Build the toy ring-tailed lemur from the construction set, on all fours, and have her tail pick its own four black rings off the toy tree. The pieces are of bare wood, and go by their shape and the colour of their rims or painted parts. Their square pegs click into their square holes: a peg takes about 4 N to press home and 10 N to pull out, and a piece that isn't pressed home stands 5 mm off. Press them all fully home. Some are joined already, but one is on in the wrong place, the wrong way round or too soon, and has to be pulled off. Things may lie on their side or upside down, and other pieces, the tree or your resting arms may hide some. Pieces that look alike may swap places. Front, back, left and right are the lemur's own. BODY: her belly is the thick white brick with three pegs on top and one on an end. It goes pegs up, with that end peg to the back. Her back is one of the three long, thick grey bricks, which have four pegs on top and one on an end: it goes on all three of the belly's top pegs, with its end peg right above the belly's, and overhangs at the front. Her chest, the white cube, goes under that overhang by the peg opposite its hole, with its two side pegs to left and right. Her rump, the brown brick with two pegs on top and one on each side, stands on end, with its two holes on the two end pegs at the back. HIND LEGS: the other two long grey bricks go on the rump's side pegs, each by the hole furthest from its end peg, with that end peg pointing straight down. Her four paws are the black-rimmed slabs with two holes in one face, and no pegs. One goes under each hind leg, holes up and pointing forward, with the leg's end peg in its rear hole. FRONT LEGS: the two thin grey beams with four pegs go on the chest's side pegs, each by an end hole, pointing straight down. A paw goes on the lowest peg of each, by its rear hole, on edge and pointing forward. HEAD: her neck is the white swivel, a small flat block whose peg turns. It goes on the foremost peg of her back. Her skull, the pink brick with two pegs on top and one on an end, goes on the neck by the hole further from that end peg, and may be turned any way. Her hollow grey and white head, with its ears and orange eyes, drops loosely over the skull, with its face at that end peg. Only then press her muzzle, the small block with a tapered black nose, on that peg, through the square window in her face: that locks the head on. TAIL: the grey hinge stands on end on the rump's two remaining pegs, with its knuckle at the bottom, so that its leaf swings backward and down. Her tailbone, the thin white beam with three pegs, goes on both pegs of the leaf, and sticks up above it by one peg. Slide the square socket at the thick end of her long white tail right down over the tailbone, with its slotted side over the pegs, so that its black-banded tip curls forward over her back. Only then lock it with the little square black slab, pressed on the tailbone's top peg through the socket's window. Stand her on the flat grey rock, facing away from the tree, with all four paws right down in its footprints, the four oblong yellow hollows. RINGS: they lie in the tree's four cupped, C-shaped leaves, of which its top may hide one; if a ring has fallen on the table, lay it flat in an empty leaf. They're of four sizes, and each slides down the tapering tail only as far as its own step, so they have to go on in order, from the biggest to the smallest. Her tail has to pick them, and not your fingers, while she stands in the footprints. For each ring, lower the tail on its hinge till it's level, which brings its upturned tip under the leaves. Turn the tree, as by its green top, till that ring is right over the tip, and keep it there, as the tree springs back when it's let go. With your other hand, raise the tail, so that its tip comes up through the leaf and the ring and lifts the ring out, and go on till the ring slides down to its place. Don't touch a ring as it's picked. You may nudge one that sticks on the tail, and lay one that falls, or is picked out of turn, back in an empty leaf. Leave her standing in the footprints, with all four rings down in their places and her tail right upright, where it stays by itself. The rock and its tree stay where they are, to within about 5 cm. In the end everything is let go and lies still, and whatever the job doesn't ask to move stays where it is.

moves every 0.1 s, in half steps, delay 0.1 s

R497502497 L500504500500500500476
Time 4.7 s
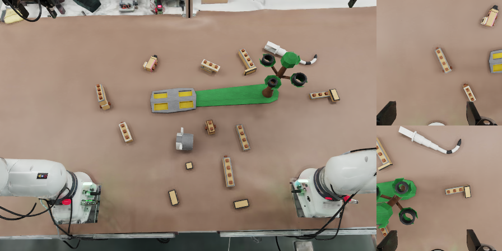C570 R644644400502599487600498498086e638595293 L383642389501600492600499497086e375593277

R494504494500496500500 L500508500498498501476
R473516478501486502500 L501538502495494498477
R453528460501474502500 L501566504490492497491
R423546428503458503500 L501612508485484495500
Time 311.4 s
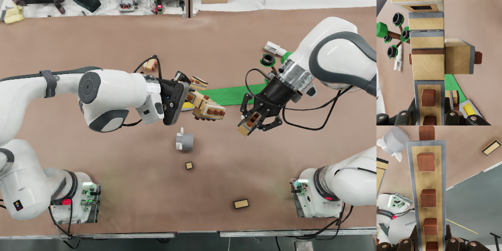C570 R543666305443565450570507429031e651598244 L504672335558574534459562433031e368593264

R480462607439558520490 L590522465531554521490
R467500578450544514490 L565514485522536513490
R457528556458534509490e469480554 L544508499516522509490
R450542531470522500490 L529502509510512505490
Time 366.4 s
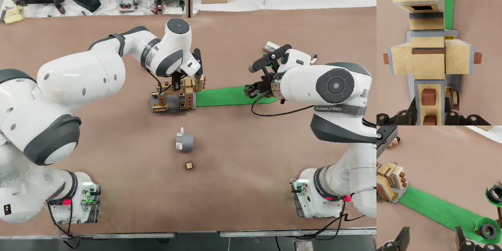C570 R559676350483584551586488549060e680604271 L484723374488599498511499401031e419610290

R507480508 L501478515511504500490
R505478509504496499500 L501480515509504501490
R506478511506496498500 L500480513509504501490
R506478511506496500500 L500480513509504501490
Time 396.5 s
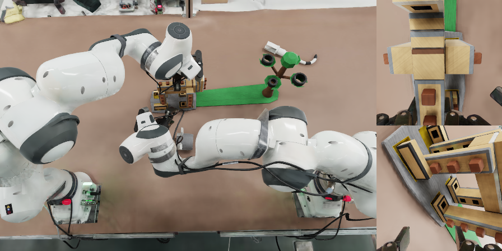C570 R485742348540563567533423554060e563644284 L485725375488599503507504400031e418609291

L495510498
L495510498
L490510495501498497490
L487510494503496497490
L487510494
L487510494
L489510493
L489508493
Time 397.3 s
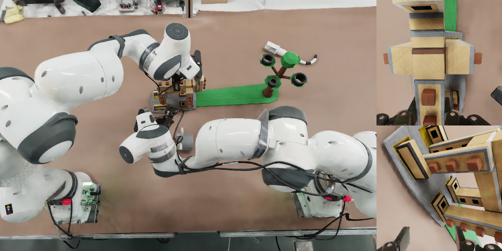C570 R485742348540563567533423554060e563644284 L485725375489599504507504400031e417609291

L492508495
L492508495
L492508495
L492508495
L492502495
L492494496500496500490
L495486498
L496480499
L498472501498496501490
L499466503
L498466501
L500466500
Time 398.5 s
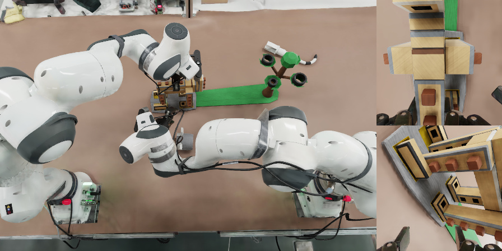C570 R485742348540563567533423554060e563644284 L485725376489599504507504400031e417609291

L501468497
L501468497
L501468496
L501468496
L501470496
L501470496
L501468497
L501468497
L501468497
L501470496
L501470496
L501472497
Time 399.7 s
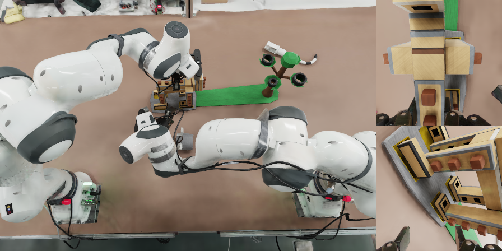C570 R485742348540563567533423554060e563644284 L485724376489599503508504400031e417609291

L499476496
L499478496
L499478496
L499478496
L499478496
L499478496
L498478494
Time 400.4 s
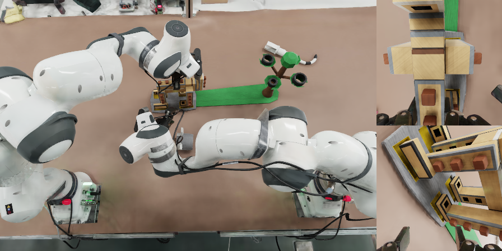C570 R485742348540563567533423554060e563644284 L485723376489599503508504400031e417609291

L499480496
L498484494
L496488495
L496488495
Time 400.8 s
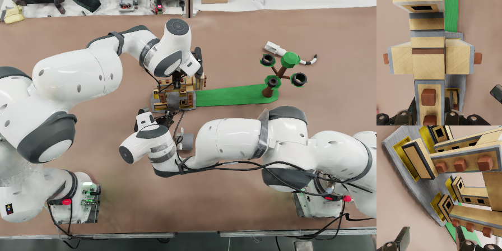C570 R485742348540563567533423554060e563644283 L485722376489599503508504400031e417609291

L496488495
L496494495
L499500496503500501490
L499504496
L499502496
L497502499
L496502499
L494502502
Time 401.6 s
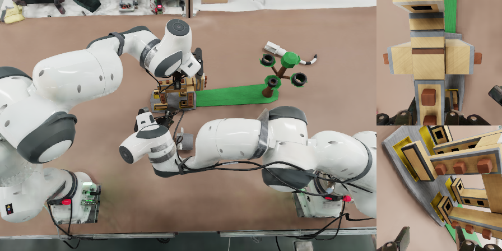C570 R485742348540563567533423554060e563644283 L486722376489599503508503400031e417609291

L494502502
L494502502
L494502502
L494502502
L494508500
L494512500
L496512499
L496508501
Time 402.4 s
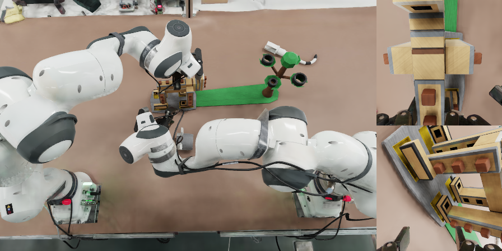C570 R485742348540563567533423554060e563644283 L485723376489599503508504400031e417609291

L499506503
L499504503
hold
hold
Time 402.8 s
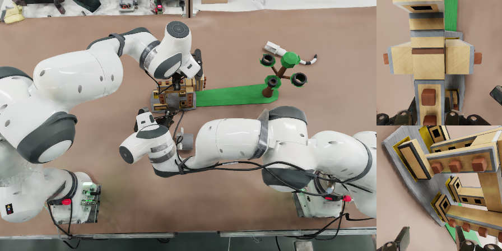C570 R485742348540563567533423554060e563644283 L485724375489599503508504400031e417609291

hold
hold
hold
hold
hold
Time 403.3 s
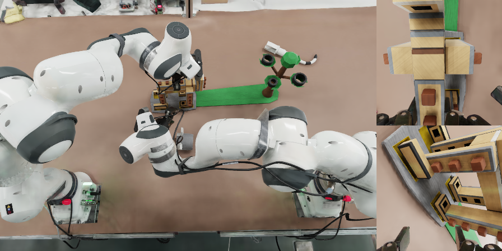C570 R485742348540563567533423554060e563644283 L485724376489599504508505400031e417609291

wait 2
L500500500
L500502500
L500504500
L500506500
L500506500
L501508502
L501508502
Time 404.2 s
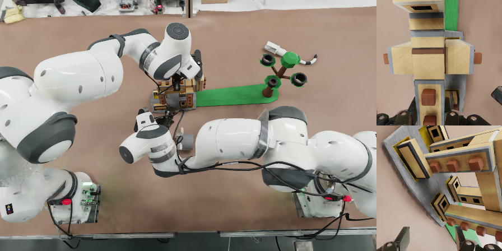C570 R485742348540563567533423554060e563644283 L485725376489599504508505400031e417609291

L501508502
L501510502
L501510502
L501508504
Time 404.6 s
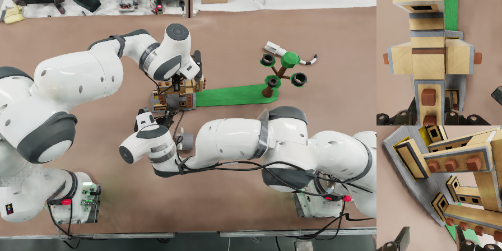C570 R485742348540563567533423554060e563644283 L485725375489599504508505400031e417609291

L501508504
L501508504
L503506503
L503506501
L503506501
L503506501
L503506501
L503506501
L503506501
L503506501
L503506501
L501504502
hold
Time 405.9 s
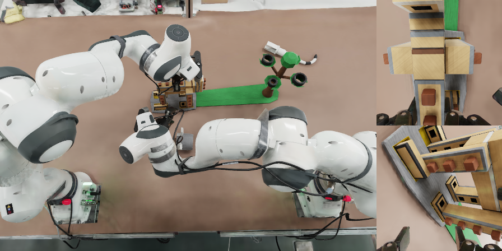C570 R485742348540563567533423554060e563644283 L485726375489599504508505400031e418609291

hold
hold
hold
hold
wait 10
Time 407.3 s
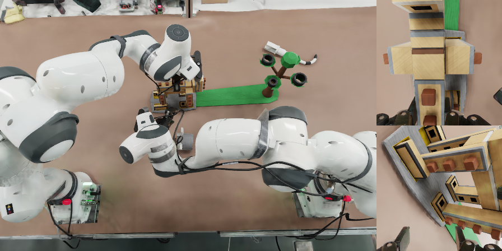C570 R485742348540563567533423554060e563644283 L485726376488599504508505400031e418609292

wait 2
L502504499
L502508499
L502510499
L503512501
L503510501
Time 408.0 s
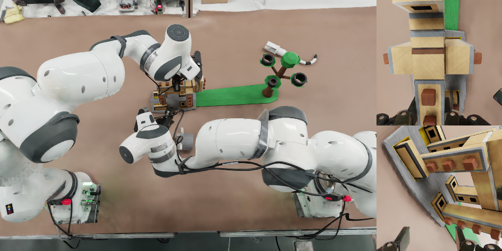C570 R485742348540563567533423554060e563644283 L485726376488599504508505400031e418610292

L502508499
L502508499
L502508499
L500508500
L502508499
L502508499
L502508499
L500508500
L500508500
L500508500
L502508499
L502508499
L502508499
L502508499
L502508499
L502508499
L500508500
L500508500
L500508500
L500508500
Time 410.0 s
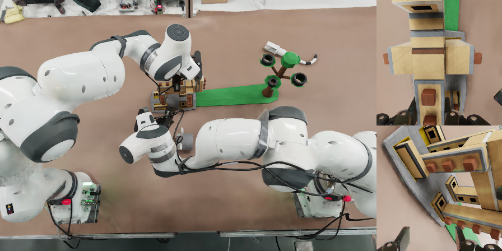C570 R485742348540563567533423554060e563644283 L485727376489599504508505400031e418610292

L500508500
L500508500
L500508500500500500528
L500508500500500500528
L500508500500500500528
L499508498500500500521
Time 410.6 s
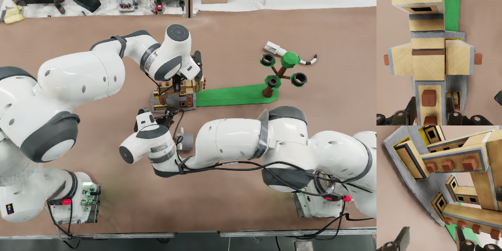C570 R485742348540563567533423554060e563644283 L485727376489599504508505400044e418610292

L496502495498498501509
L494496496
L494492496
L494490496
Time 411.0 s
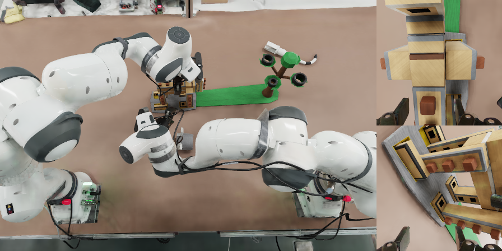C570 R485742348540563567533423554060e563644283 L486729376489599504508505400059e419611292

L494490496
L494490496
L496490495
L496490495
L495492493
L495492493
L495492493
L495492493
L495492493
L493492492
L495494493
L495494493
L496494495
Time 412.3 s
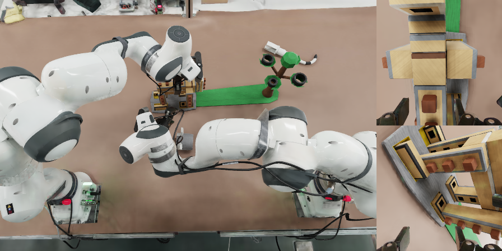C570 R485742348540563567533423554060e563644283 L485728376489599504508505400059e419611292

L496494495
L496494495
L496494495
L496494495
L496496495
L497496497
L497500497
L497502497
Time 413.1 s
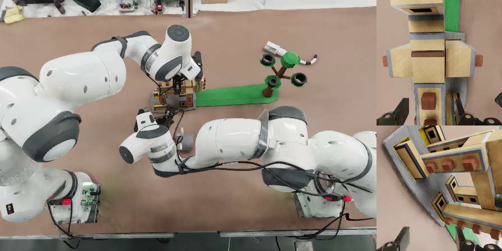C570 R485742348540563567533423554060e563644283 L485727376489599503508504400059e419610292

L497502497
L497502497
L497502497
L497502497
L497502497
L497502497
L497502497
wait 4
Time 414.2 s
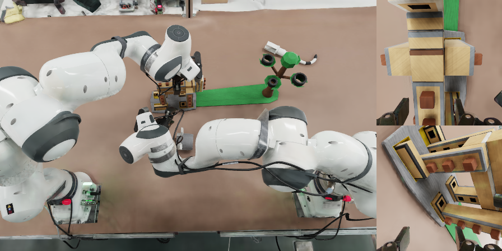C570 R485742348540563567533423554060e563644283 L485728376489599503509504400059e418610292

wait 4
L503498501
L503496501
L503480501
L504464501
L503438503
L502418506501498502500
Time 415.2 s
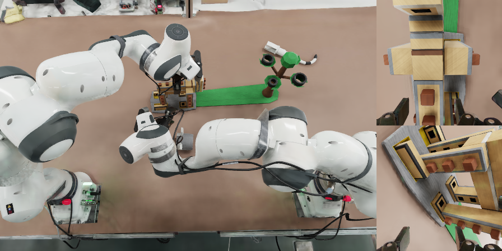C570 R485742348540563567533423554060e563644283 L485725375490599503509504400059e417609292

L488412526503484501528
L472414546502472499528
L443436583504452499527
L419458610504438499515
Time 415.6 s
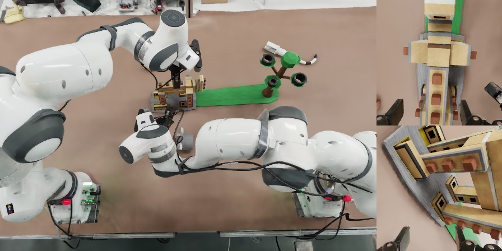C570 R485742348540563567533423554060e563644283 L484713378492600503519504402077e412606291

L404492629503426497500
L403518636501420496500
L411552635500420494500
L420578638500422494500
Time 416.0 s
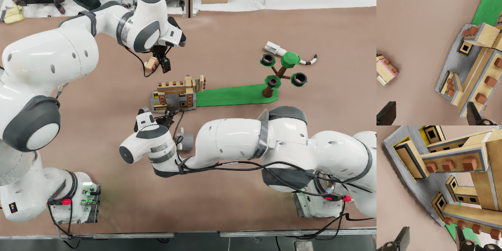C570 R485742348540563567533423554060e563644283 L467710394495600501554504416086e409606296

L432606635502426495500
L440626635503430497500
L451632622504438499500
L460632612502446499500
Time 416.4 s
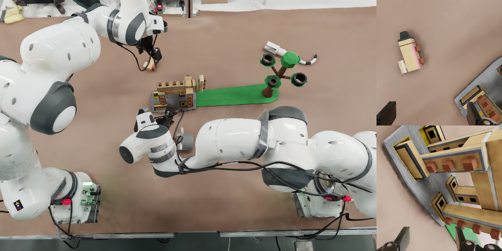C570 R485742348540563567533423554060e563644283 L453723410499600499583500444086e412613305

L477612589502462499500
L491592569502476499500
L505562549502488499500
L513538536502494499500
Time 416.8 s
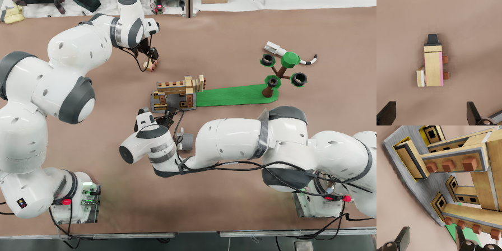C570 R485742348540563567533423554060e563644283 L446738420499600499592500462086e416622314

L517520528
L515512524
L513512523
L512514521
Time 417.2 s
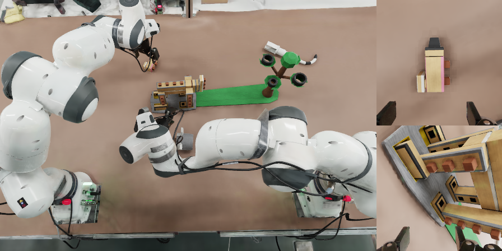C570 R485742348540563567533423554060e563644283 L447740421499600499593500463086e417624315

L510516522
L510516522
L508516521
L506514517
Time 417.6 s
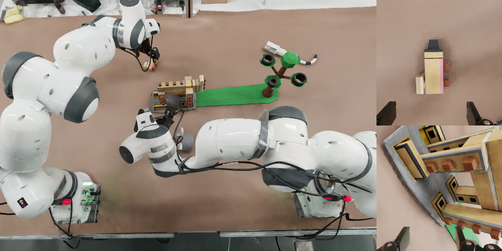C570 R485742348540563567533423554060e563644283 L447740422500600500593500464086e418624316

L506512517
L505512513
L504508511
L503508509
